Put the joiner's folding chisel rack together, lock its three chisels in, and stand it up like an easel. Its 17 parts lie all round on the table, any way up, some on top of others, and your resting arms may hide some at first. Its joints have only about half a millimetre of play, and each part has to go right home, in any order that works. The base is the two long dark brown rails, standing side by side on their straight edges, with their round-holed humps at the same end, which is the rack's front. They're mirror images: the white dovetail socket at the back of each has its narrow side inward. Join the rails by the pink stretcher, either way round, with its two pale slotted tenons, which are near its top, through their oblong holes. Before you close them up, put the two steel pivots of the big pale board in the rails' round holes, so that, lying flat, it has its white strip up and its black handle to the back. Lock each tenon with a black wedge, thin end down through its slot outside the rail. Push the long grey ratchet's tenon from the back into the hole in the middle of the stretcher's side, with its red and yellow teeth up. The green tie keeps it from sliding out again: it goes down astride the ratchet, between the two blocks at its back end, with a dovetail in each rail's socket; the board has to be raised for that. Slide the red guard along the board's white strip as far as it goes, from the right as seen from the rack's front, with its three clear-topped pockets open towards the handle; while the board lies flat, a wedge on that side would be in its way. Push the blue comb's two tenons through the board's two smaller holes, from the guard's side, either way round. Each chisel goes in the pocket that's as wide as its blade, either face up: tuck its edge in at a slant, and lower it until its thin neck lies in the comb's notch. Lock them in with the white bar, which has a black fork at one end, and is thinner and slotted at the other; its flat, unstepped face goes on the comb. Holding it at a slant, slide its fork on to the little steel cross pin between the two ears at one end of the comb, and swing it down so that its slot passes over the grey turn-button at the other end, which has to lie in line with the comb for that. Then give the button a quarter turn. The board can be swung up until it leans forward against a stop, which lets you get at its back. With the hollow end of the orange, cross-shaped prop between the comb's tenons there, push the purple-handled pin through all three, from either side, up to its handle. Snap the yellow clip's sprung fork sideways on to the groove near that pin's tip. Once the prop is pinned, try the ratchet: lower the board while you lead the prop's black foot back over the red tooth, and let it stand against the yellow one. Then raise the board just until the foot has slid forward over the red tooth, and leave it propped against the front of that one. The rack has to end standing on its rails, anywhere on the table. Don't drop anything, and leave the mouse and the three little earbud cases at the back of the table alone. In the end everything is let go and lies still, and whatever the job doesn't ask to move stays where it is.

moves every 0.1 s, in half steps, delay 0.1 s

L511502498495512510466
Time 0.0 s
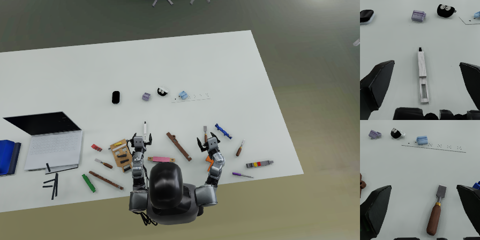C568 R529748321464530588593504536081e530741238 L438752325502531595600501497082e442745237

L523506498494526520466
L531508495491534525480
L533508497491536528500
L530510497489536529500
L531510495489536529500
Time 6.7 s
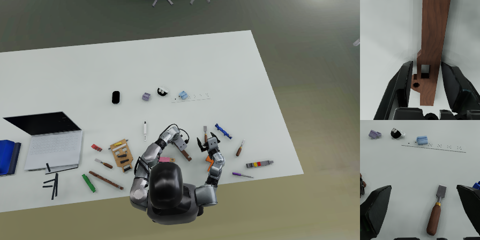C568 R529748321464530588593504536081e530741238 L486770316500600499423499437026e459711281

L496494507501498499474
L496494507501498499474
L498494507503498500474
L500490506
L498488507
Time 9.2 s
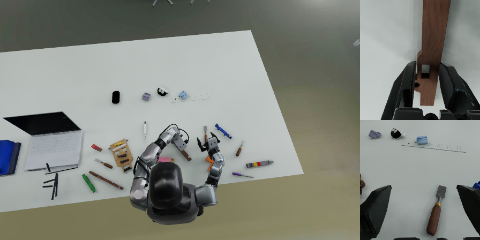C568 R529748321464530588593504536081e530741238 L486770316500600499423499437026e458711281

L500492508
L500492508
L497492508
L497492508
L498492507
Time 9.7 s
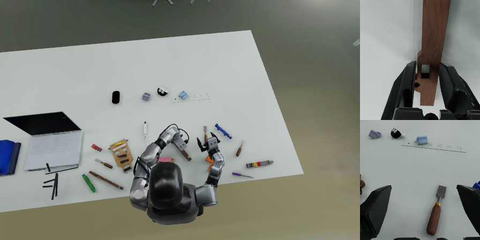C568 R529748321464530588593504536081e530741238 L486770316500600499423499437026e458711281

L500492508
L500492508
L497492508
L497492508
L500492508
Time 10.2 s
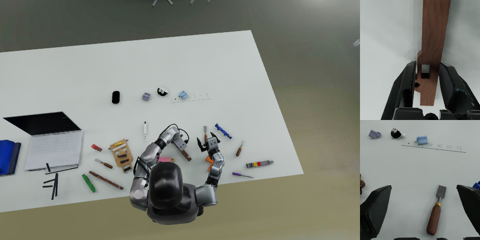C568 R529748321464530588593504536081e530741238 L486770316500600499423499437026e458711281

L500492508
L497492508
L498492507
L500490508
L500492508
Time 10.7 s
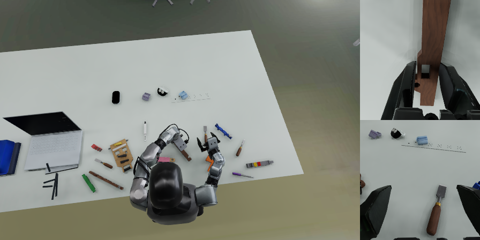C568 R529748321464530588593504536081e530741238 L486770316500600499422499437026e458711281

L497492508
L500492508
L500492508
L498492507
L498490507
L500490508
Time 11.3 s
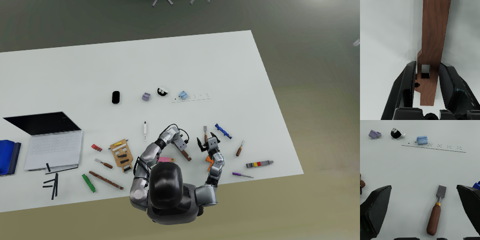C568 R529748321464530588593504536081e530741238 L486770316500600499422499437026e458711281

L498492510
L497492508
L498492507
L500492508
L500492508
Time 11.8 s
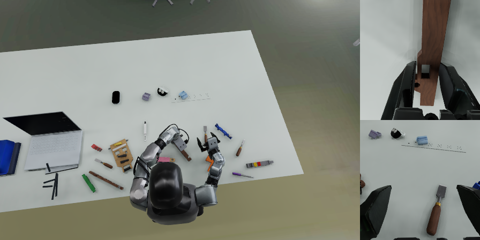C568 R529748321464530588593504536081e530741238 L486770316500600499422499437026e458711281

L500492508
L498492507
R529494490496498504460 L498474507
R554490479488496508460 L498458507503498497490
R573486473484496512460 L500448508503498494490
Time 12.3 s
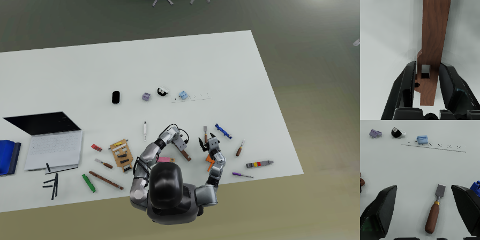C568 R533747319463532587592505538048e533740238 L485768316499600500422499437026e454711281

R551486461477494519479 L498450504510504482490
R526486448469492526492 L499454499518510472490
R496488443465492530500 L499460496524514464490
R483490441464492531500 L509464495527520461490
R468490442462490530500 L501464501528518463490
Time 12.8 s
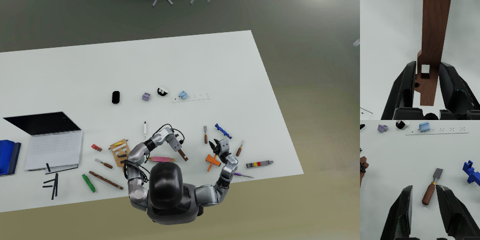C568 R538744309451543576587529540028e543737238 L481761315516598509420519442026e440709280

R464492444462490530500 L504462502528518463490
R448494447464492529500 L504462502528518463490
R436494450465492527500 L500462506527516464490
R446494463477494519500 L501466507522512474490
R438496475483494514500 L500468508519510477490
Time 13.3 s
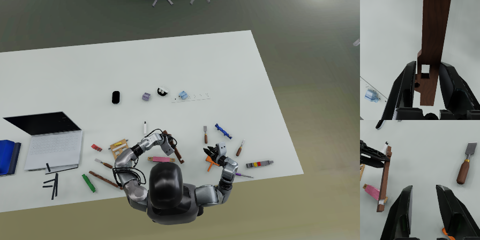C568 R528743299439550561578552535028e546735239 L480757314540589521422545457026e426710274

R423492485487496512500e516490493 L500470508519510477490
R408490487490494515500 L493470510521508475490
R434490488494494511500 L498474510516506482490
R439494494497496508500 L500472508516506482490
R434500497496498504500e496502498 L495472510518506478490
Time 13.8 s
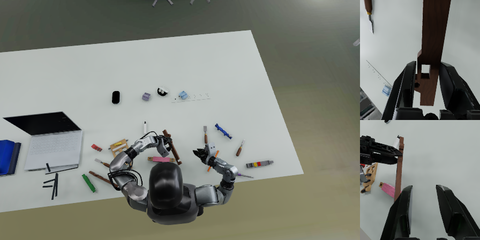C568 R514743297435551557575558533028e547735238 L479755313554580526427559467026e421710269

R415498497496498507500e496502498 L490472510519508477490
R438496498497498506500 L494474511516506482490
R435498498496498507500 L493474513516504482490
R436500499497498506500 L491474511516504482490
R431498499497498506500e484508515 L488474511516504482490
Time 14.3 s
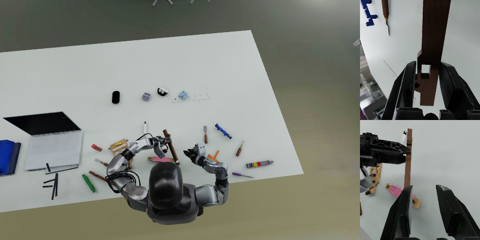C568 R498743297433551555573561532028e545736239 L478753312566570529434572477026e418710267

R443500498e490504512 L491474511516504485490
R465502500496500501500 L491478511512502489490
R472502505 L493482513507500493490
R477506508 L494484514507498496490
R478508509 L494486514506496497490
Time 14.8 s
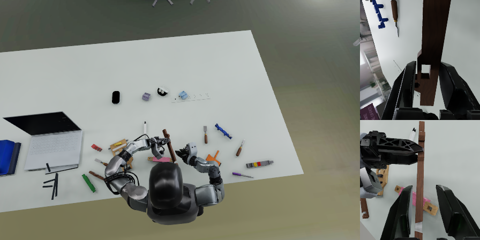C568 R489744297432550553571563532028e541738242 L477751312571564529438577484026e417710265

R484510509 L497486514506496497490
R486508508 L497484514506496497490
R486506508 L495484513506496497490
R484504509 L497484511503496497490
R484506509 L495486513503496497490
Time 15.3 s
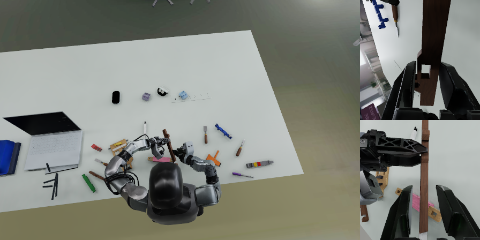C568 R485745298432551553571562532028e538739243 L477751312571564529438577484026e417710265

R490504507 L497486514503496497490
R496502504 L497484514504496496490
L498484513504496496490
L498484513506496497490
L498484513504496499490
L497484514504496499490
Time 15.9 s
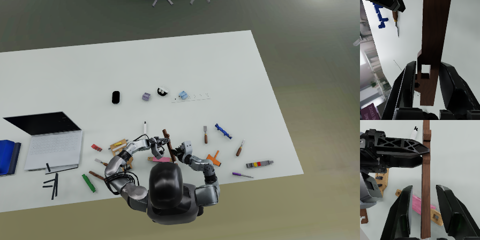C568 R484746299432551553572562532028e537739244 L477751312571564529438577484026e417710265

L494486514504496499490
L497484514504496496490
L497484514504496496490
L495484515504496496490
L497484514504496496490
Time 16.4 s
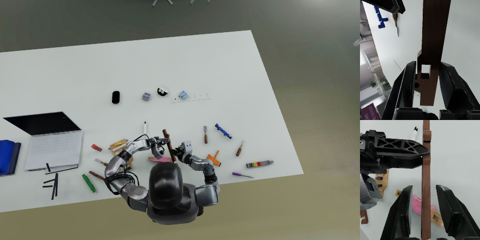C568 R484746299432551553572562531028e537739244 L477751312571564529438577484026e417710265

L497484514504496499490
L497484514504496499490
L498484513504496499490
L498484513504496496490
L498484513504496496490
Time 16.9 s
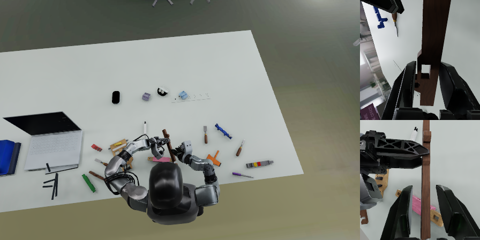C568 R484746299432551553572562531028e537739244 L477751312571564529437576484026e417710265

L498484513504496496490
L497484514504496496490
L497484514504496496490
L497484514503496497490
L497484514504496499490
L497486514504496499490
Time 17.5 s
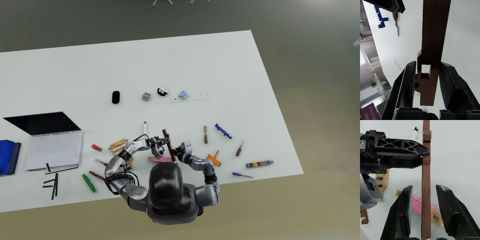C568 R484746299432551553571562531028e537739244 L477751312571564529438576484026e417710265

L498484513504496496490
L498484513504496496490
L500484511504496496490
L498484513504496496490
L498484513504496496490
L497484514504496496490
L495484513504496499490
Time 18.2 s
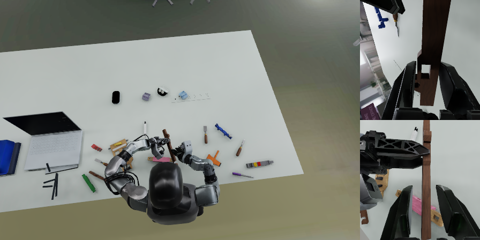C568 R484746299432551553571562531028e537739244 L477751312571564529438577484026e417710265

L495484513504496499490
L497484514504496499490
L497484514504496496490
L497484514504496496490
L497484514504496496490
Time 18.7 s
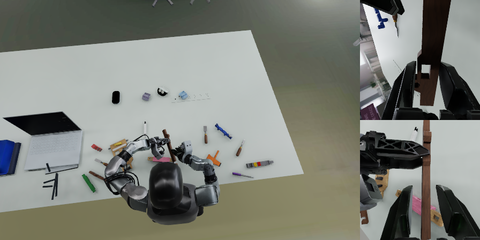C568 R484746299432551553571562531028e537739244 L477751312571564529438577484026e417710265

L497484514506496497490
L497484514504496499490
L497488511
L497490508
L498488510
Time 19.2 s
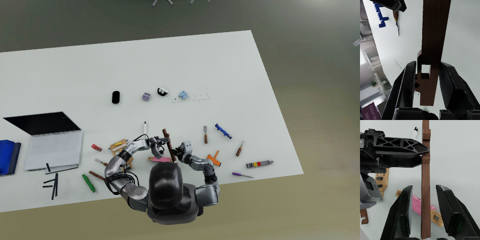C568 R484746299432551553571562531028e536739244 L477751312571564530438577484026e417710265

L498488510
R490514507499502501500 L498488510
R483526511499504501500 L498490510
R483526511 L498490510
R486524511 L498492507
R486520511 L500492506
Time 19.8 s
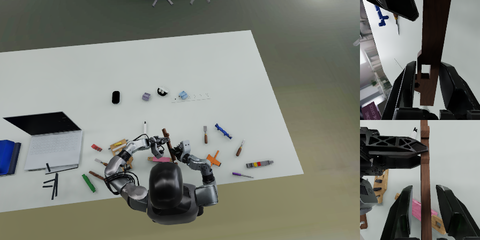C568 R482749301433551554571563530028e534740244 L477750313571564530438577484026e417710265

R484516512 L500492506
R490512507 L500492506
R490510504 L500492506
R489508505 L500494503
R487510507 L500496503
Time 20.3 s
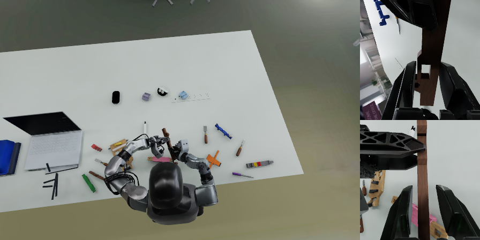C568 R479752303433551554572563529028e533740245 L477750313571563531438577484026e417710265

R486508508
R490508507
R493504504
R496502501
R496500498
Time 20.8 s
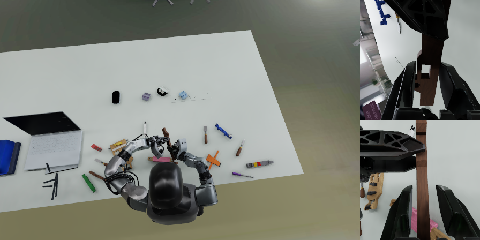C568 R478753305433551554572563529028e532740246 L477750314571563531439577484026e417710265

hold
hold
R497500497501500501472
R499500499501500501472
R500502500501502499485
R503504500500502497489
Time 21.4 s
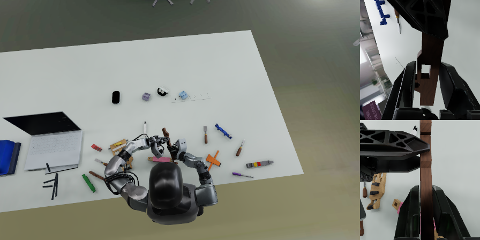C568 R477752304432550554571564530012e531740246 L477750314571563531438577484026e417710265

R503504500500502497489
R503504500500500497489
R503504500
R503504500
R503504500
R503504500
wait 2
L500500500501500499514
L500500500501500499512
L500500500500500500509
R497496497 L499504496
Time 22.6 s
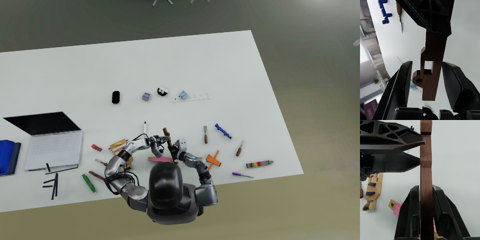C568 R478753305434551555573562530011e531740246 L477749314572562532440578485036e417710265

R497496497 L499504496
R497496497 L499504496
R496496498 L476486487
R496496498 L455468479
R497496500 L467472479
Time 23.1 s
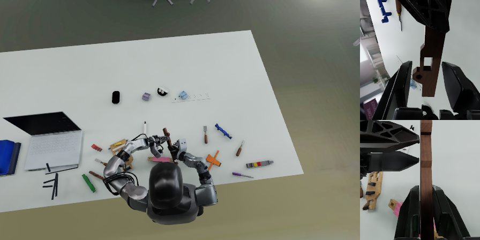C568 R478753305434552554573562530011e531740246 L472746313570562534439578484036e416709264

R497496500 L493488484
R496496498 L503500492
R496496498 L500502494
R497496500 L499504496
R497496500 L499504496
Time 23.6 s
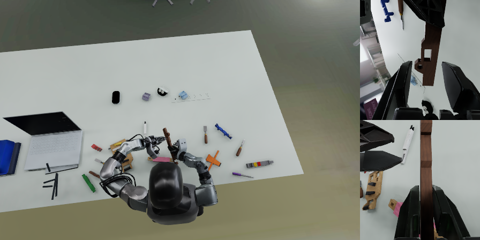C568 R478753305434552554573562530011e532740246 L472744312572562532440578484036e413706261

R496496498 L497504497
R496496498 L497504497
R496496498 L497504497
R499496499 L497504497
R497496500 L497504497
R497496500 L499504499
R496496498 L499504499
R523502504502506487490 L496510490486492500513
R548508510504512472490 L494518479472484496513
R568510513505514462490 L492522471461478496507
R573508516508514459490 L492526469458478496500
